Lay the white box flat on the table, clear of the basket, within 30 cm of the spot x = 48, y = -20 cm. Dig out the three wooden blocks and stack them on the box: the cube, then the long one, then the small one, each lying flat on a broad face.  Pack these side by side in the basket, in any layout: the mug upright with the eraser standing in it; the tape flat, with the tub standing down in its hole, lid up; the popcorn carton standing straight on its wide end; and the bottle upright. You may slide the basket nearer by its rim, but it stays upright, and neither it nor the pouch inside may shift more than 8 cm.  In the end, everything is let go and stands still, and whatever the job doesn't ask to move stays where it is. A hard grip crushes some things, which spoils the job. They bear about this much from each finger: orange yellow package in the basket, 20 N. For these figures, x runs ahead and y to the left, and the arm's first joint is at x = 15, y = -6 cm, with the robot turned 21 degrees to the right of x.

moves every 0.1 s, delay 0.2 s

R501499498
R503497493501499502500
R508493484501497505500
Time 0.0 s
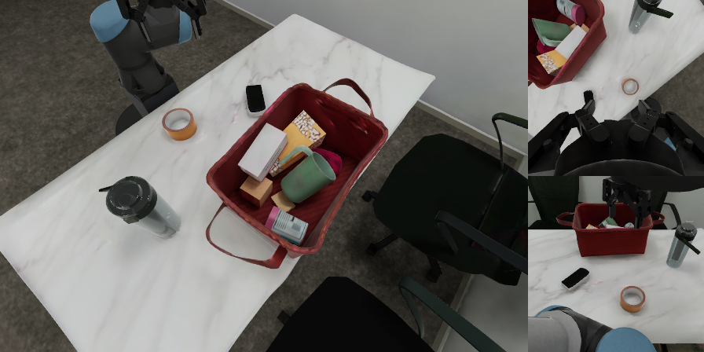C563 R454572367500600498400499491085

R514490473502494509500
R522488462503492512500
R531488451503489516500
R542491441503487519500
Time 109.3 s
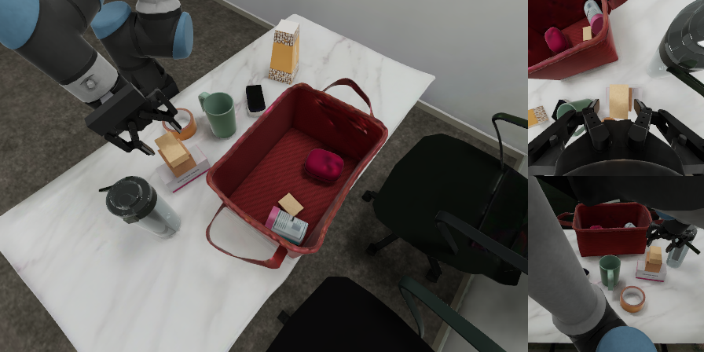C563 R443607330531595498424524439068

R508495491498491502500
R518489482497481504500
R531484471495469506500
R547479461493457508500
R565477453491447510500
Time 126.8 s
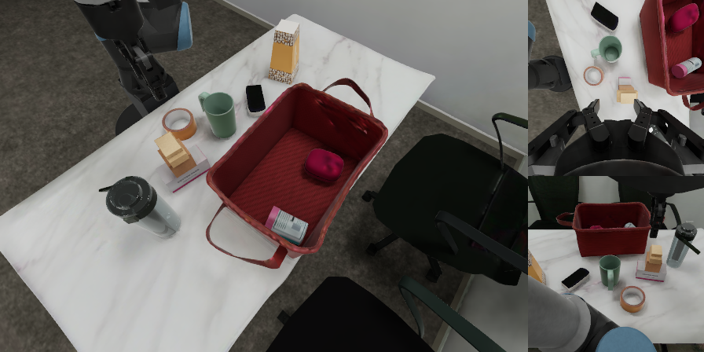C563 R443582344500600498562499422068

R500509501
R499528503
R499556508
R497585517
R495608528
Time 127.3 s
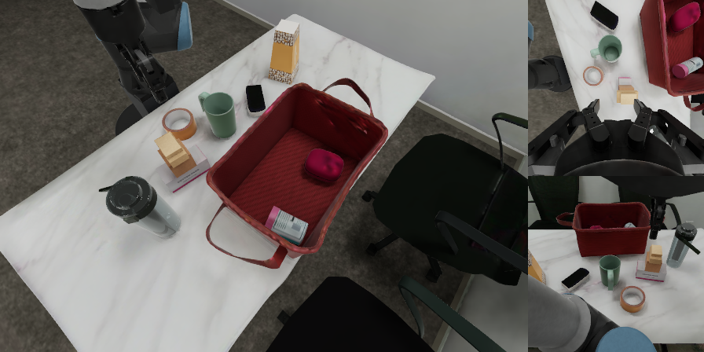C563 R443588345500600499562499422068

R492620541
R493594536
R492589543
R492577544
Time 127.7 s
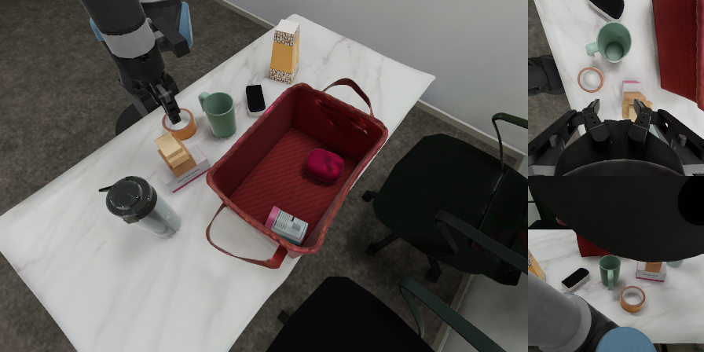C563 R441611351500600499562499422068

R493562539
R495544529
R496527519
R498514511
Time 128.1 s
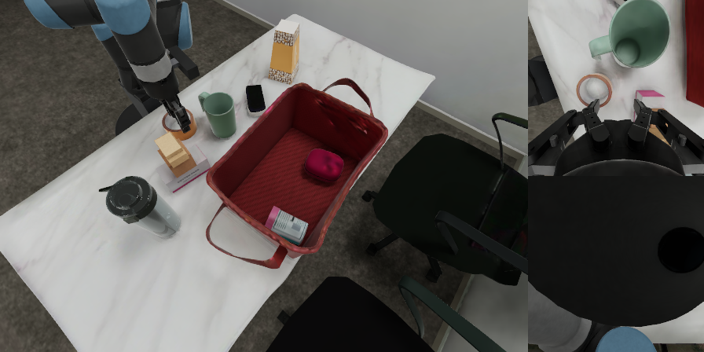C563 R440628360500600499562499422068

R499507506
R500503503
hold
hold
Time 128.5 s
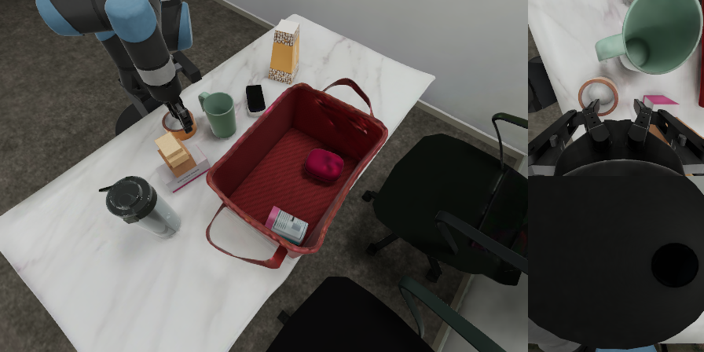C563 R439631363500600499562499422068

hold
hold
R500502500501500500460
R500504500501500500460
R500506500501500500460
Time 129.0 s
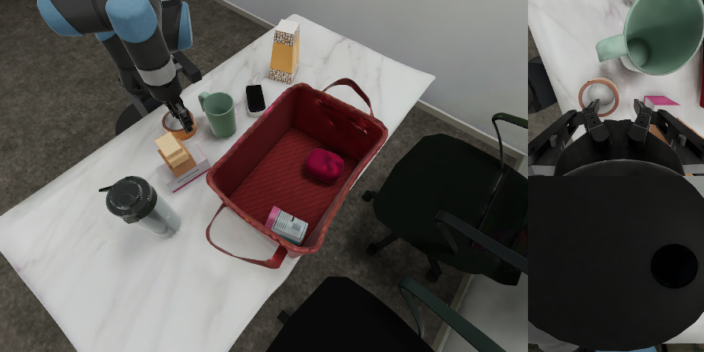C563 R439632363500600499562499422068

R500508500
R500509500500500500471
R500510500500500500487
R500510500
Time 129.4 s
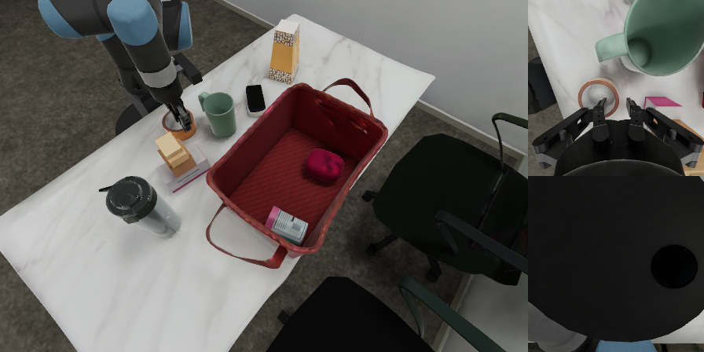C563 R439633363500600500562500422028

R500510500
R500510500
R500509500
R500508500
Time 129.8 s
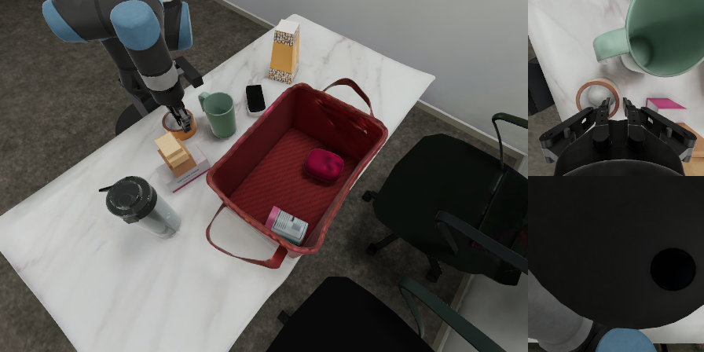C563 R439636363500600500562500422026

R500507499
R500506499
R500506499
R500505500
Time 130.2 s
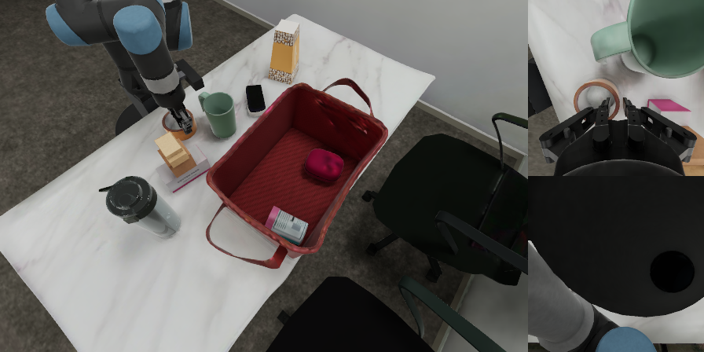C563 R439638363500600500562500422026

R500505500
R500505500
R500504500
R500504500
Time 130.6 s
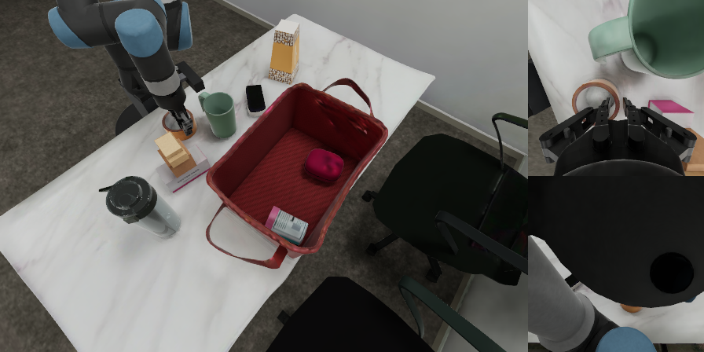C563 R439639363500600500562500422026

R500504500
R500504500
R500504499
R500504499
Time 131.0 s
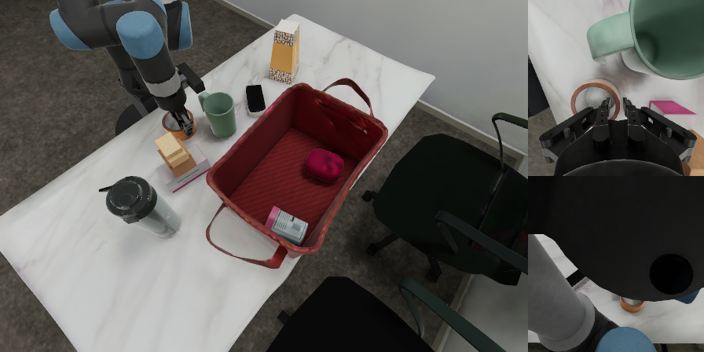C563 R439640363500600500562500422026

R500504499
R500504500
R500503500
hold
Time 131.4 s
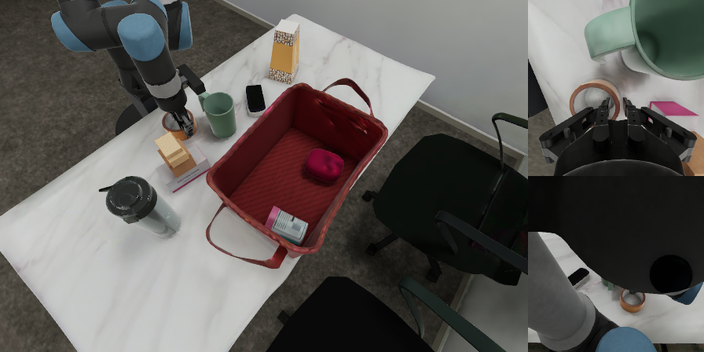C563 R439641363500600500562500422026

hold
hold
hold
hold
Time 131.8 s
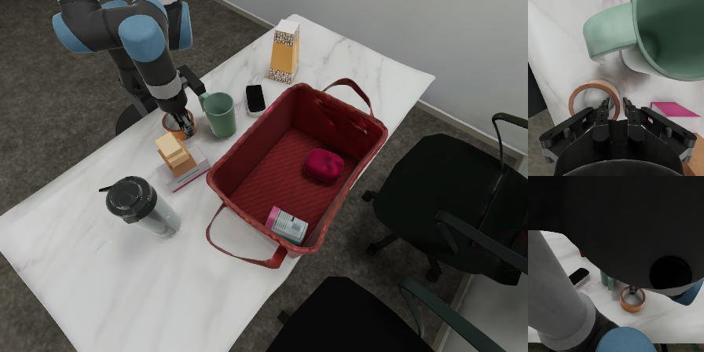C563 R439641363500600500562500422026

R500499500500500500473
R500499500500500500473
R500499500500500500473
hold
R500499499500500500486
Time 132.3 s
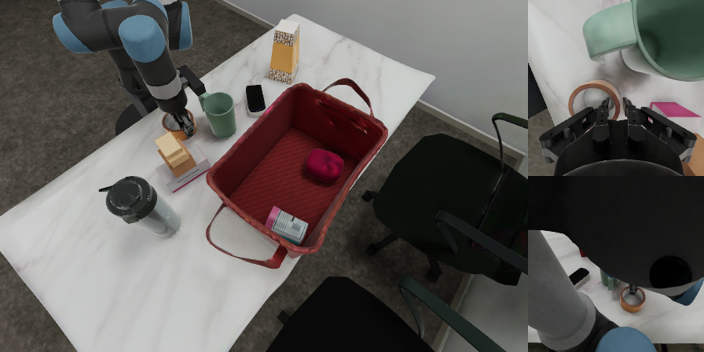C563 R439641363500600500562500422014

R500499499500500500490
R500499499500500500490
R500499499500500500490
hold
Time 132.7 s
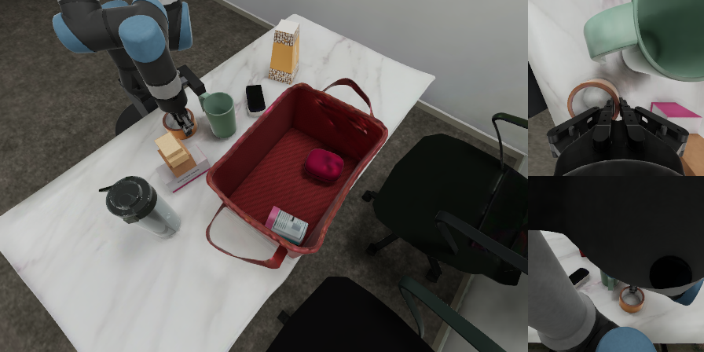C563 R439641363500600500562500422010

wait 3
R500480499
R500461500
R500442500
R500429500
R509427497
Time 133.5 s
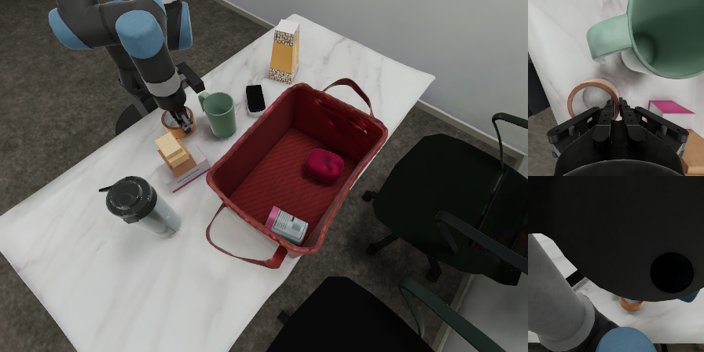C563 R439636363500600500562500422010

R519429493
R532432487
R542434483
R535451485
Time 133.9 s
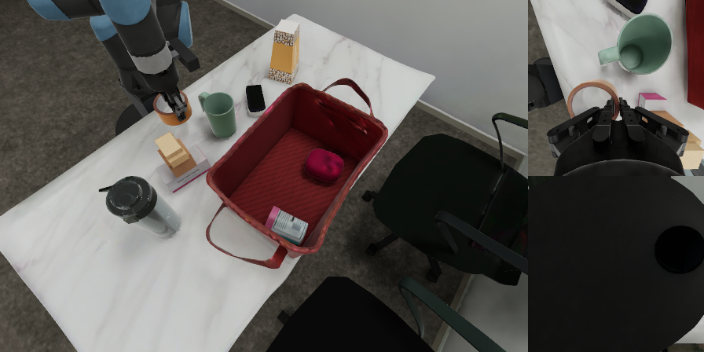C563 R442619361500600500562500422010

R526467490
R515482494
R508492498
R504497499
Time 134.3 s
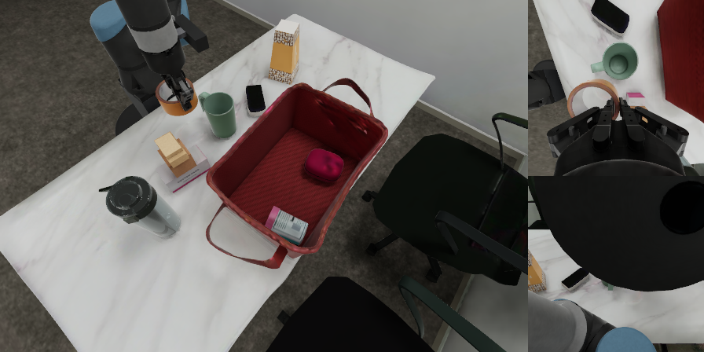C563 R450607358500600499562500422010

hold
hold
hold
hold
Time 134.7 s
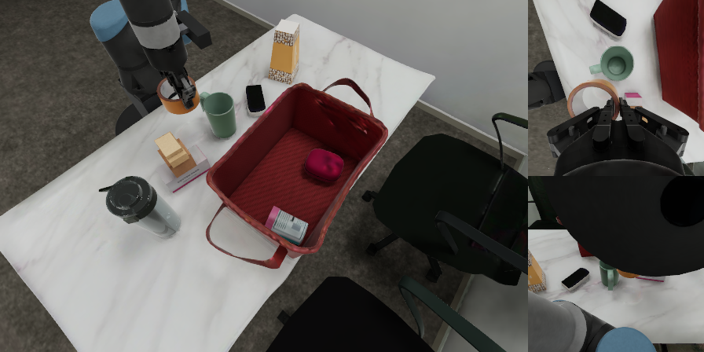C563 R451606357500600500562500422010

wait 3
R503498497
R514491487499498500490
R531482473499495500490
R553472457499492500490
R577466443499489500490
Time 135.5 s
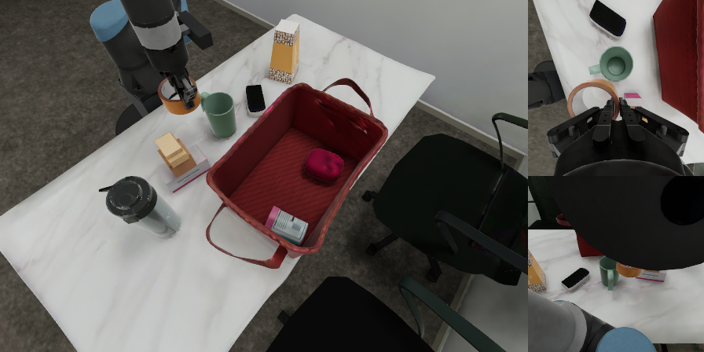C563 R453605356500600500563500422010

R599464435500487500490
R583473448500490500490
R597478449500489499490
R607485453500489499490
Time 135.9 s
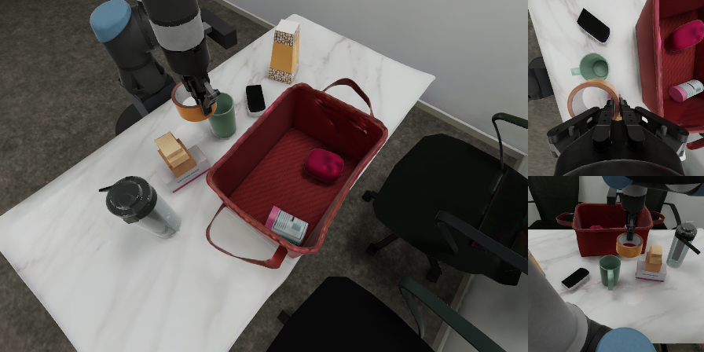C563 R471597342500600499570500428010

R619491457500488499490
R596495468500490499490
R594500475500491500490
R583504483500492500490
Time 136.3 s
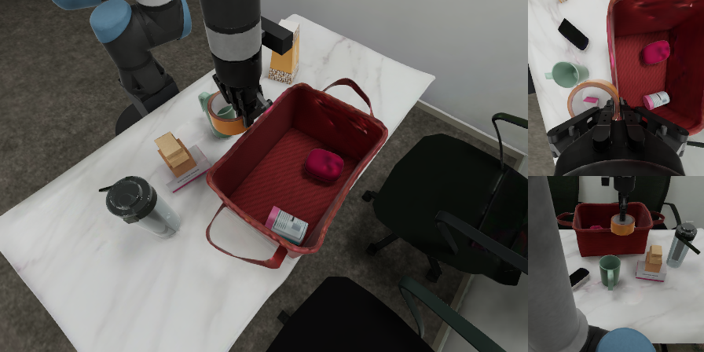C563 R498593330501600499576499436010

R568505489500493500490
R549505493500495500490
R530503496
R516502498
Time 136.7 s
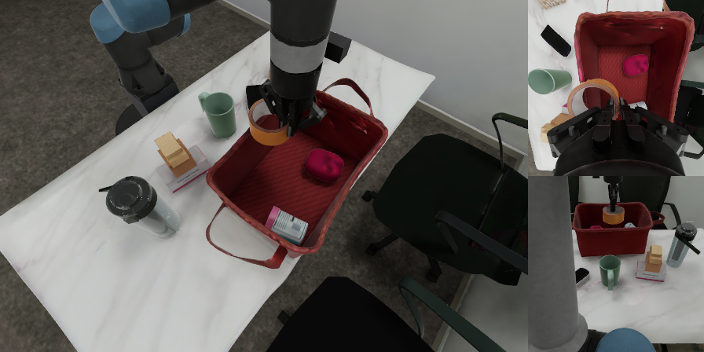C563 R514594326501600499580499440010

R508501499
R504500500
hold
hold
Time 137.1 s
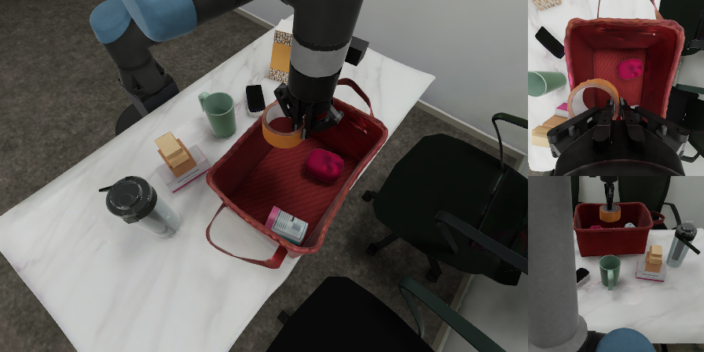C563 R517595326501600499581499441010

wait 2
R501513498
R503545495
R504586494
R502622496
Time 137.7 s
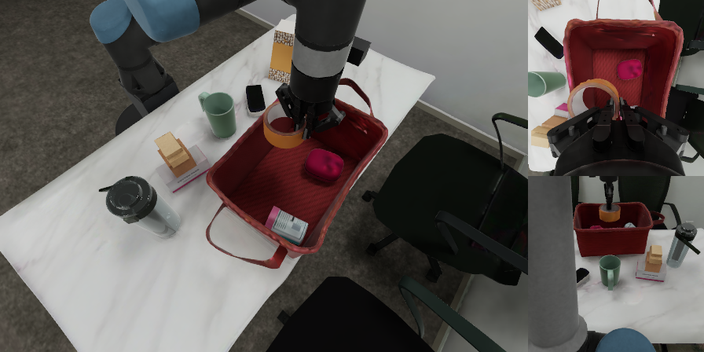C563 R518596326501600499581499441010

R501606499
R496609504
R494589506
R494564506
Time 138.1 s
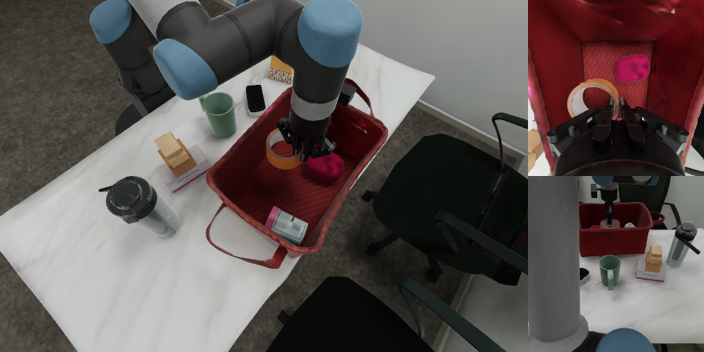C563 R519624325501600499581499441010

R495542505
R496524504
R497512503
R498507502
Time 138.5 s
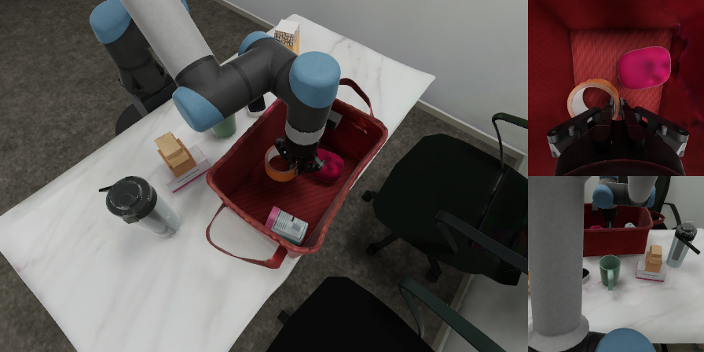C563 R518635326501600499581499441010

R498503501
hold
hold
hold
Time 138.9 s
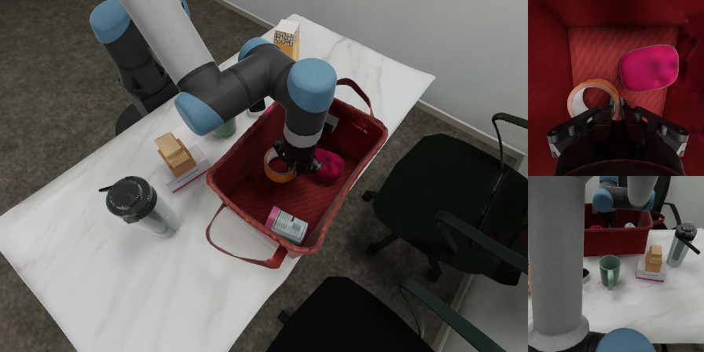C563 R518637326501600499581499441010

hold
R500498499
hold
R500498499
R501498499
R501498499
R501498499
R501498499
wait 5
R500501500
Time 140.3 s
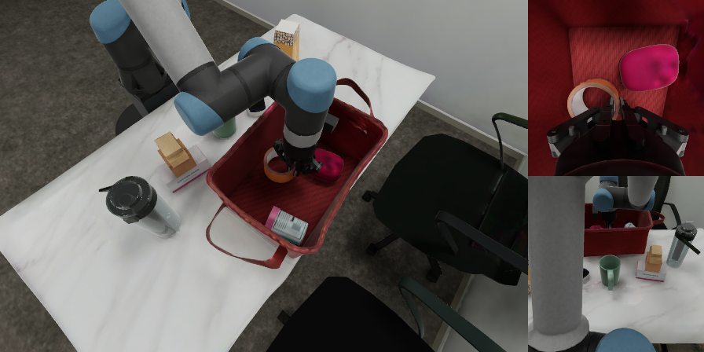C563 R518637326501600499581499441010

R500502500
R500503500
R500504500
R500505500
R500505501
R499506501
R499507501
R499507502
R499508502
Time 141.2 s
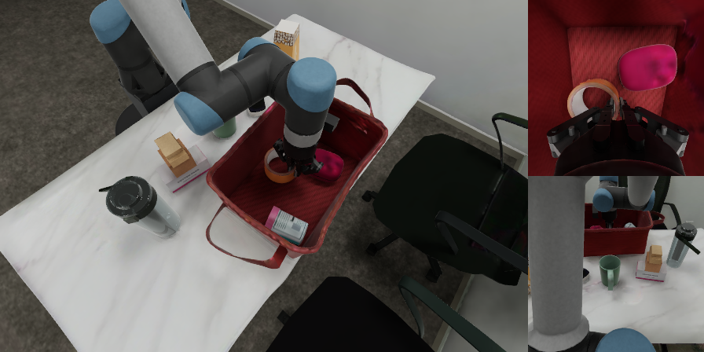C563 R518637325501600499581498441010

R499509502
R499509502
R498509502
R498510502
R498509503
R498510502
R498510502
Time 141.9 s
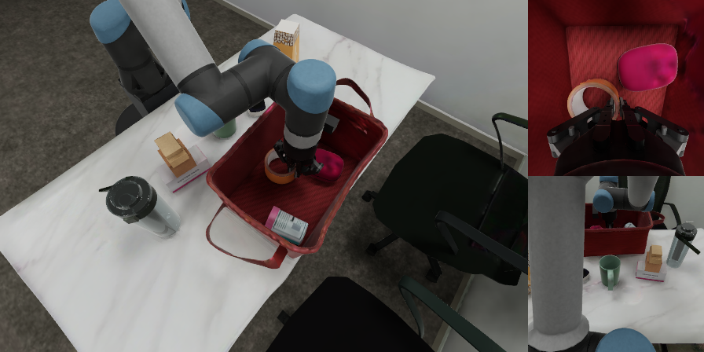C563 R518638325501600498581498441010

R498509502
R498509502
R498510502
R498509502
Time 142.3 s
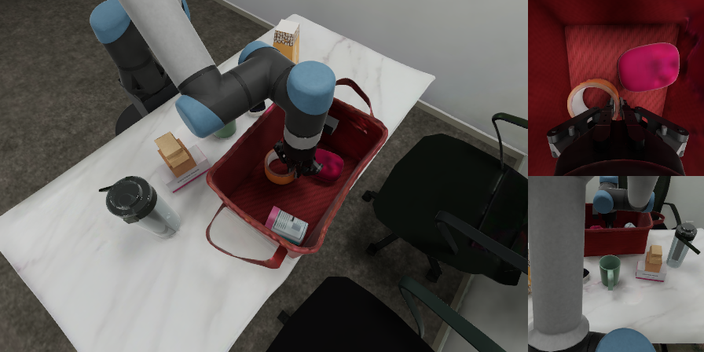C563 R518639325501600499581498441010

R499508502
R499506502
R499505502
R499504502
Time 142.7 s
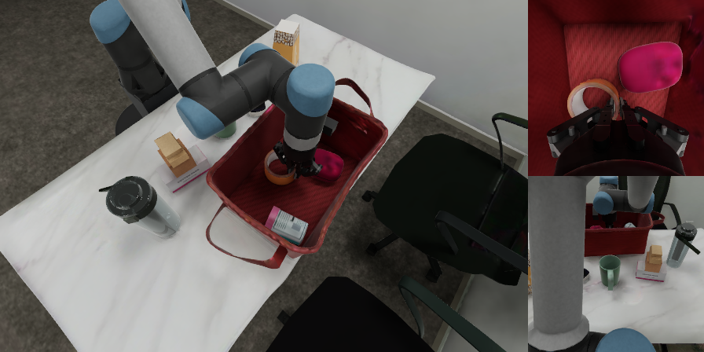C563 R518640326501600499581498441010

R499504502
R499504502
R499503501
R500500500
hold
R500499500
R500498500
hold
R500498500500500500540
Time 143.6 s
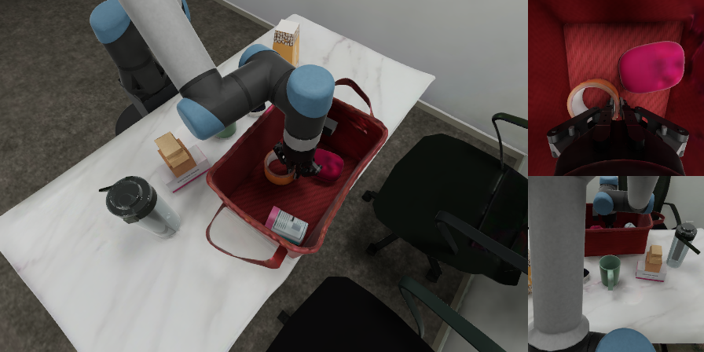C563 R518640326501600499581499441010

R500498500500500500540
R500498499500500500540
R500498499500500500540
R501498499500500500540
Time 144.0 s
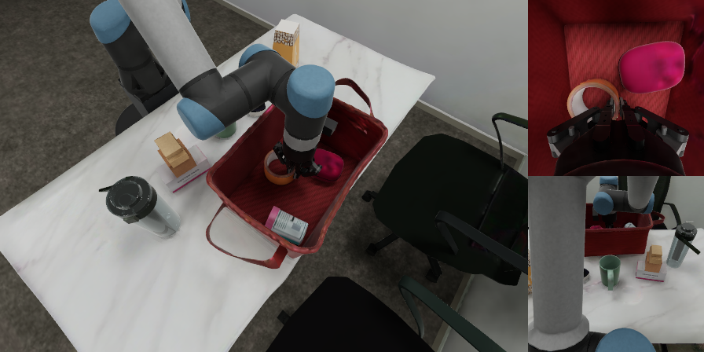C563 R518640326501600499581499441027

R501498499499500500538
R501499499499500499523
R501499499499500499522
R501499500499500499516
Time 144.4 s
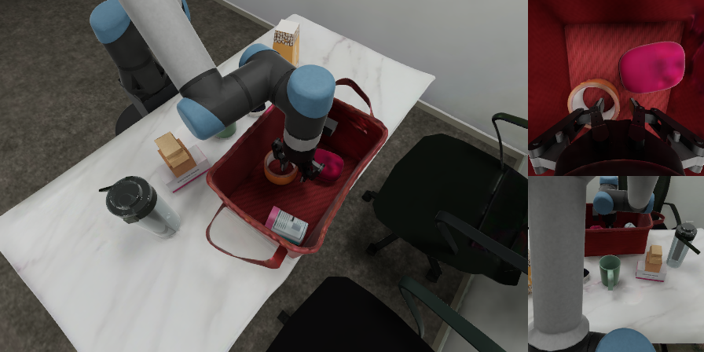C563 R518640326501600499581499441057

hold
hold
hold
hold
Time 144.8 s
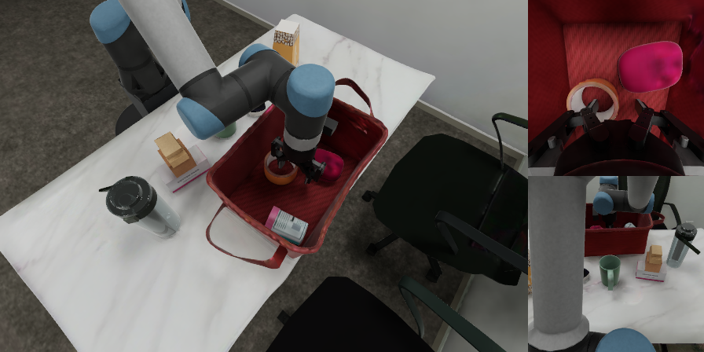C563 R518640325501600498581498441073

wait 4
R500478500
R500455500
R499449493498508499500
R499449486496516498500
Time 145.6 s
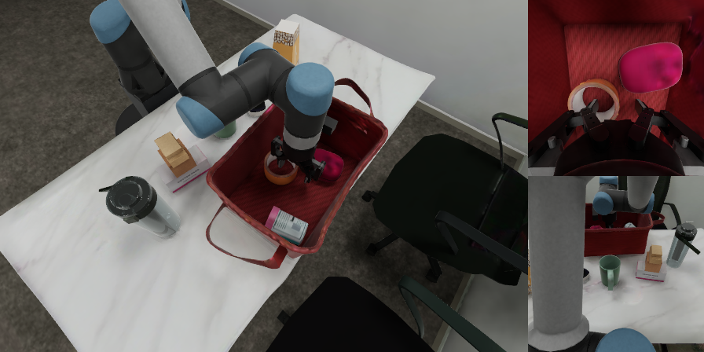C563 R518636326501600499581498441073

R499462486496515498500
R499476488496512498500
R499486491497507499500
R499492494498504499500
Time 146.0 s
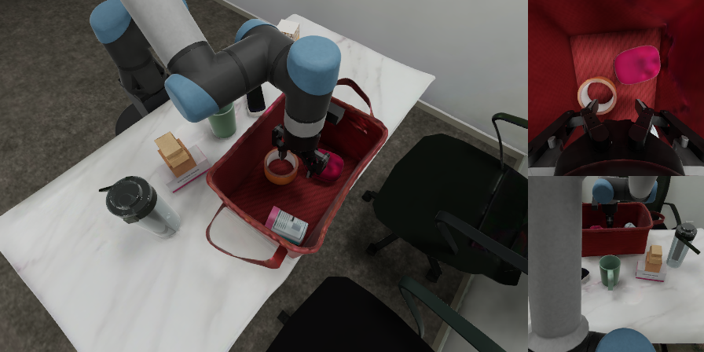C563 R518626324503600496574495433073

R499495495
R499497496
R499498497
R500499498
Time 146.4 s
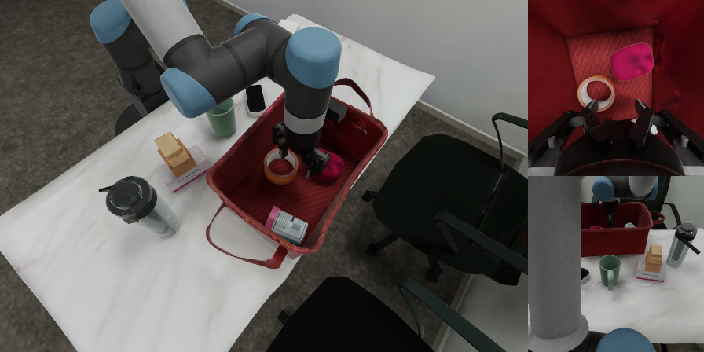C563 R518625323503600495572494431073

hold
hold
R500501499500501500500
R500502496499504501500
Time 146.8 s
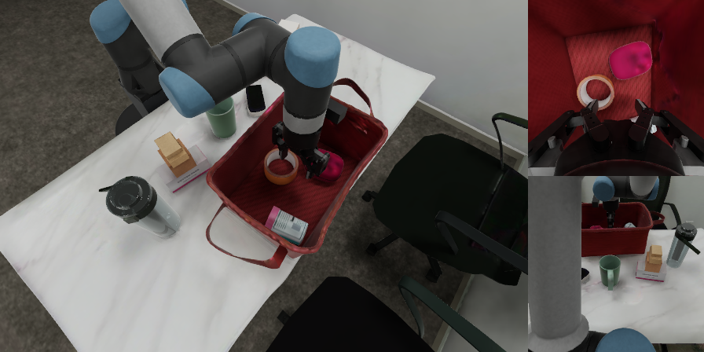C563 R517625322503600494572494431073

R499503491498509501500
R499505485496516501500
R499507480494523500500
R498509474492529499500
R497510470490534499500
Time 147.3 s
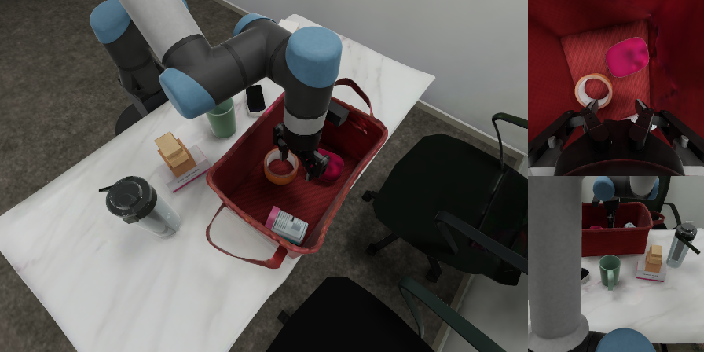C563 R517625319502600490563491423073

R496510466488539498500
R496510464487542497500
R495510462486544495500
R495509462486545493500
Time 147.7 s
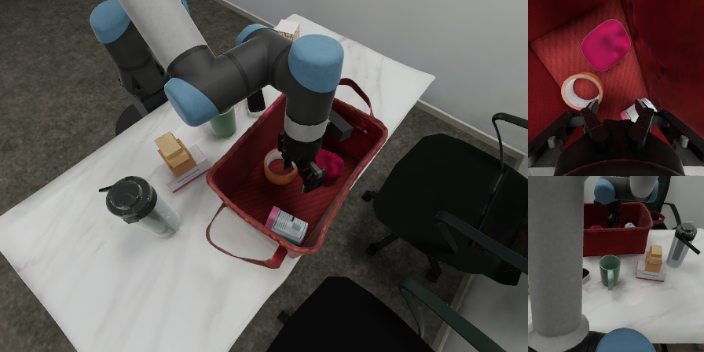C563 R516626311499598480537482409073

R495509463485544492500
R495508465485543491500
R495507467486540491500
R495506471487536491500
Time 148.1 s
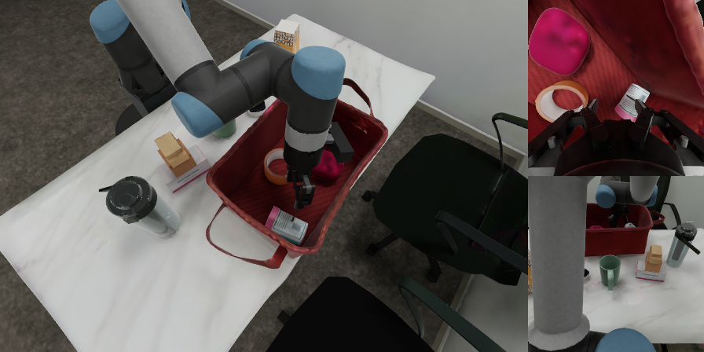C563 R515627302496595469500469405073

R495506475489531492500
R496505480491526493500
R497505486493519495500
R498505491496512497500
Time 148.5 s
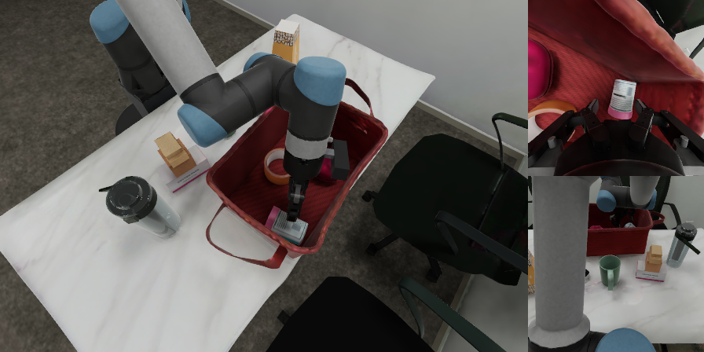C563 R514628296493592462475461411073

R498505495498507498500
R499505498499503499500
R500505500
R500505500
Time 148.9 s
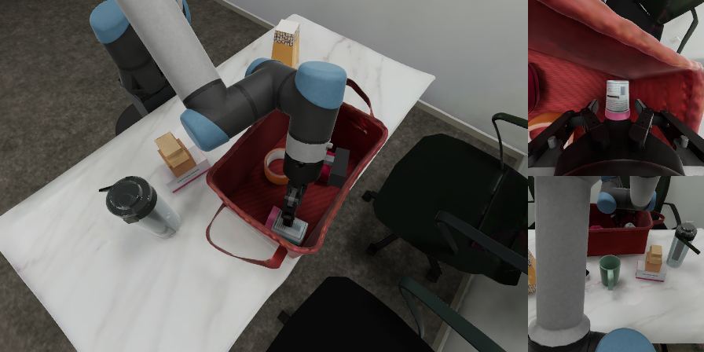C563 R514628294492591459465459416073

R499505501
R499505502
R499503502
R499502502
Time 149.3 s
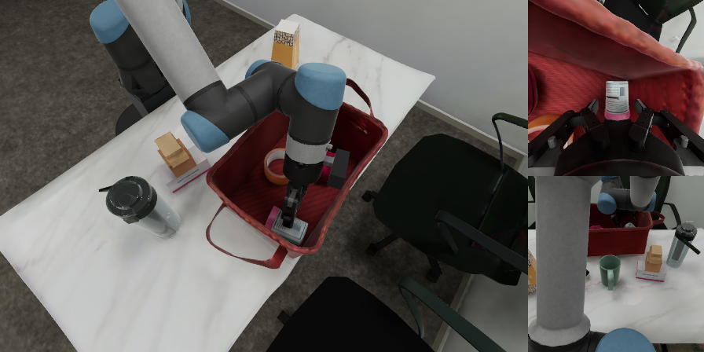C563 R514628294492591459464459416073

hold
hold
hold
hold
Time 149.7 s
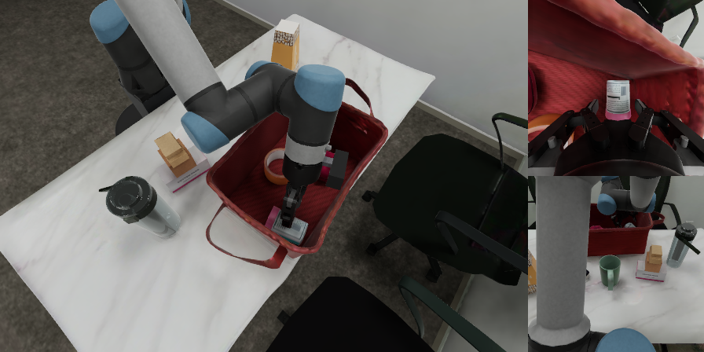C563 R513629294492591459464459416073

hold
R499510494
R495530485
R493541480
R493536482
R495527487
R497516492
R498508496
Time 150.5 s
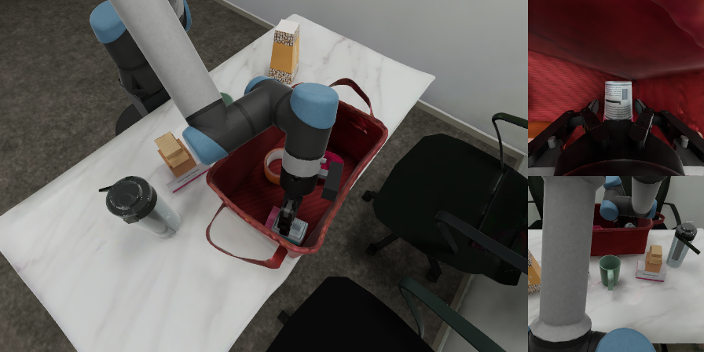C563 R512638290492591459465459416073

R499504498
R499502499
hold
hold
